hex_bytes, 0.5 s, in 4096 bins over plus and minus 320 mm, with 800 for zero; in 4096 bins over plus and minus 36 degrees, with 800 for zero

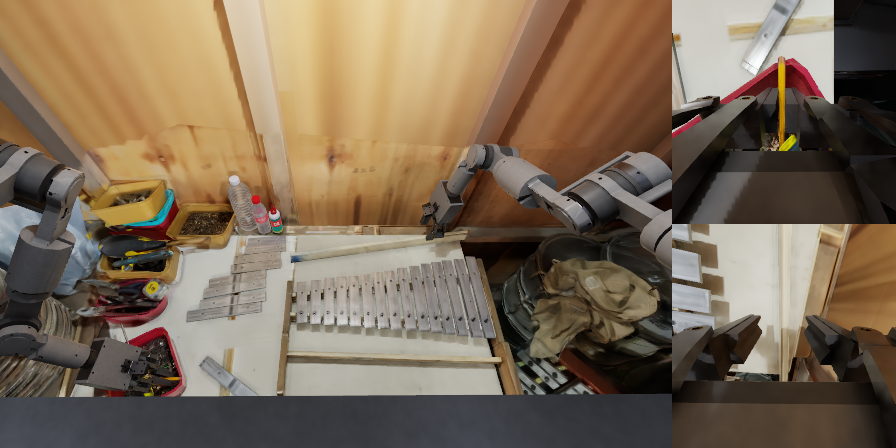R 305 870 619, -10 99 7, -15 -9 98, 49. L -437 894 168, 37 93 0, -2 1 -100, 6. Base. Camera 970, 0 81 59, 100 0 0

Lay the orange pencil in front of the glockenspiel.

80080080080080080055E8607FE7DD8028FE80CFFF800800800
